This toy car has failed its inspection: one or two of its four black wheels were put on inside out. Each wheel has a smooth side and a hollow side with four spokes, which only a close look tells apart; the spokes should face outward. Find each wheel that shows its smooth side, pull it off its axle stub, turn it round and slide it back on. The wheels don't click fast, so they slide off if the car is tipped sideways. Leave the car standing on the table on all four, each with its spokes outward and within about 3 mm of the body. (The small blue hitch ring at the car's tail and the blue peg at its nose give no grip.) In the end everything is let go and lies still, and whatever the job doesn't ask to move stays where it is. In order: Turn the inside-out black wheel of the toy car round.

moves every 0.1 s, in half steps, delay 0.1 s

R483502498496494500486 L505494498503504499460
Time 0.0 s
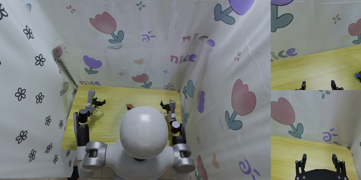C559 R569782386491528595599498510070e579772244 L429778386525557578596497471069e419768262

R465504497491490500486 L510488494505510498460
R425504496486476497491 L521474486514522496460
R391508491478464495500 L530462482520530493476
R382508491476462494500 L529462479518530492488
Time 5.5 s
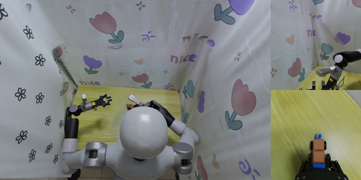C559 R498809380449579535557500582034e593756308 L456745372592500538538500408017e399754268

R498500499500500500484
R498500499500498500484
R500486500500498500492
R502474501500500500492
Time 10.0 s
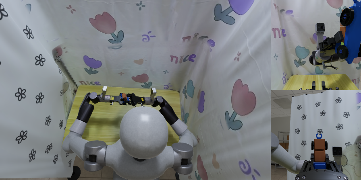C559 R486713355415450484481500598030e592759305 L492745368600500497497501400017e399747293

L501502428498490499500
L507502399498482499500e432460390
L515508379497482501500e429440382
L523510378498484504500
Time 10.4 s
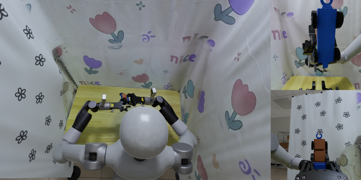C559 R486713355415450484481500598030e592759305 L494744352600499509509501400017e390741279

L529508391496488503500
L532508403495490502500
L524506434497492501500
L518506455
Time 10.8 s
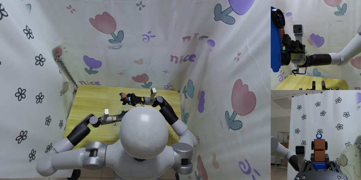C559 R486713355415450484481500598030e592759305 L499744334598499518518501402017e383730265

L509502480e499496486
L501500494
hold
hold
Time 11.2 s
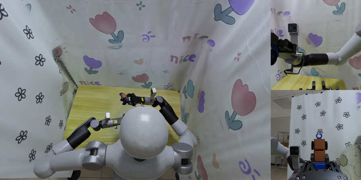C559 R486713355415450484481500598030e592759305 L500745332598500518518500402017e382728263

hold
L491496500509498500500
L480492498518498501500
L454486498538498502500
L432478500557498504500
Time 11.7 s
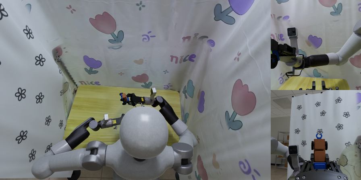C559 R486713355415450484481500598030e592759305 L495741332598495520520517404017e381724261

L419478502574496506500
L416476504583494506500e516528433
L428476520588488509500
L445470534593484509500
